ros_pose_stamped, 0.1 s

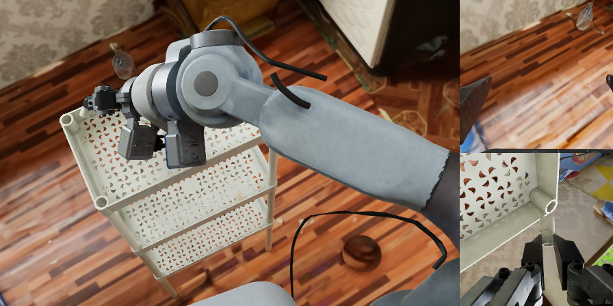R 459 92 865, 49 57 -66, -8 79 61, 12. L 658 450 382, 74 -32 -59, -37 -93 3, 101. Camera -2 -5 1658, 37 -8 -92, -32 -95 -5
right_pose: {position: {x: 0.4593, y: 0.0924, z: 0.8654}, orientation: {x: 0.046, y: 0.911, z: 0.323, w: 0.253}}
right_gripper: {position: 0.0117}
left_pose: {position: {x: 0.6577, y: 0.4502, z: 0.3824}, orientation: {x: 0.876, y: -0.163, z: 0.443, w: 0.098}}
left_gripper: {position: 0.1014}

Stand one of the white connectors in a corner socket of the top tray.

right_pose: {position: {x: 0.4646, y: 0.1062, z: 0.8644}, orientation: {x: -0.024, y: 0.906, z: 0.316, w: 0.282}}
right_gripper: {position: 0.0000}
